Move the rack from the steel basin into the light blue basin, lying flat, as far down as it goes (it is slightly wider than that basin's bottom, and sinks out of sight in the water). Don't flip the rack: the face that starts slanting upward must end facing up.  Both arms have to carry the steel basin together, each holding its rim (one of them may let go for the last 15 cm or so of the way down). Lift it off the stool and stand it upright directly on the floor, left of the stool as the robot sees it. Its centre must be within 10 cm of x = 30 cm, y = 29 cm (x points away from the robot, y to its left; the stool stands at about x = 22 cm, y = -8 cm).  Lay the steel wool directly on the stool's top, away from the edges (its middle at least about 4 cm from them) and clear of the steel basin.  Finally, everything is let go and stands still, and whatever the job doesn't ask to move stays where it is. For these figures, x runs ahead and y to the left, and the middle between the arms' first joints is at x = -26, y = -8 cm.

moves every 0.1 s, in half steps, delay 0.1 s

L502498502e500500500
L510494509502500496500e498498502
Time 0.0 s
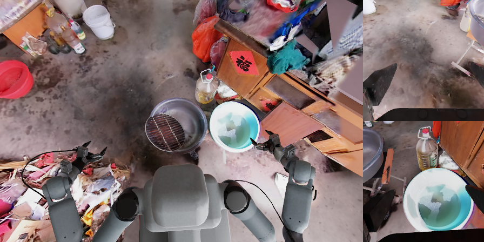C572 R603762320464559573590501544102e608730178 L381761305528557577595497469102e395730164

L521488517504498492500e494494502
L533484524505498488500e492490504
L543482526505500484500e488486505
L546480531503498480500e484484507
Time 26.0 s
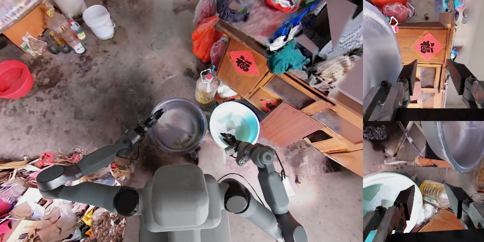C572 R556779320453571553453430553047e617741195 L468758354570500572499400501044e359709249

hold
hold
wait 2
R494502500500498502500e500502500
R478498503502496506500e504506508
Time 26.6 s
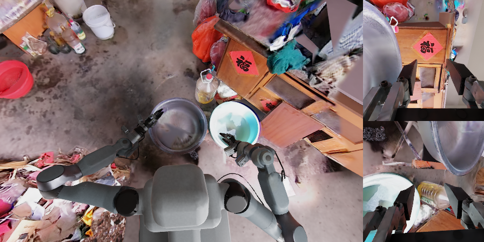C572 R555778320453571552452430553047e617741195 L468758354570500572499400501044e359709249

R452490505501492510500e509510523
R430484506501488516500e516514537
R410478503501484520500e521516549
R396474498499482522500e525514560
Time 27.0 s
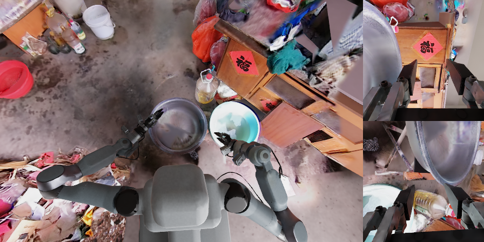C572 R545776321444566550456425549047e619743200 L468758354570500572499400501044e359709249

R386470491497478522500e528512572
R381466483497476522500e530508578
R383468473495476522500e527500580
R386470461491476520500e529492584
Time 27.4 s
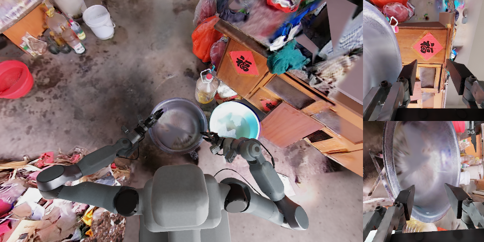C572 R522770318427557538461420545047e625744214 L468758354570500572499400501044e359709249

R398478454487476517500e529482586
R411484447485478513500e527470584
R429494446482482507500e525460580
R443502447482484503500e524452575
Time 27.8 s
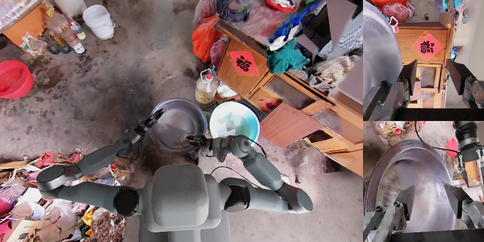C572 R502766309417551521463420548047e630740231 L468758354570500572499400501044e359709249

R461512452480488501500e520442565
R478522457478494497500e519436553
R494528466478500493500e516432541
R508532472478504491500e512430531
